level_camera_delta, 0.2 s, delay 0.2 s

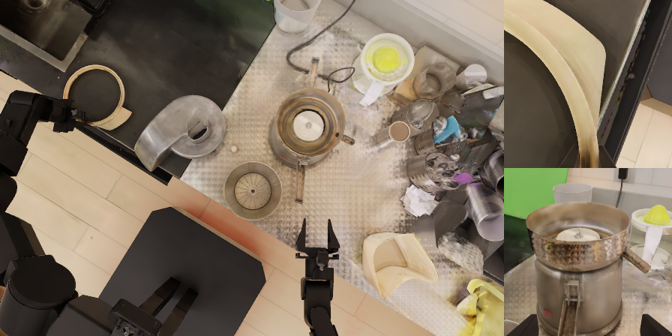R 165 1121 -46, 4 13 99, 100 0 -4, 59. L -521 1362 260, 57 81 -11, -15 -3 -99, 11. Camera 1392, 0 100 9, 100 0 0

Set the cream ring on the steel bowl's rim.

R500500500500500500501 L506409500504499509489
